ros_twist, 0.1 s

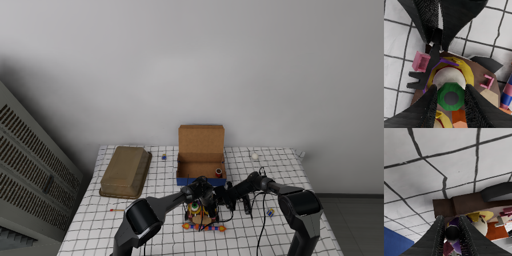R 280 -91 45, -10 63 -77, -98 5 18, 14. L 251 -35 71, 6 -19 -98, -95 -31 0, 26. Camera -67 48 936, 69 1 -73, 1 -100 0

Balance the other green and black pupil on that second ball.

right_twist: {linear: {x: 0.000, y: 0.000, z: 0.000}, angular: {x: 0.00, y: 0.00, z: 0.00}}
right_gripper: {position: 0.008}
left_twist: {linear: {x: 0.005, y: 0.000, z: -0.026}, angular: {x: 0.00, y: 0.00, z: 0.00}}
left_gripper: {position: 0.021}
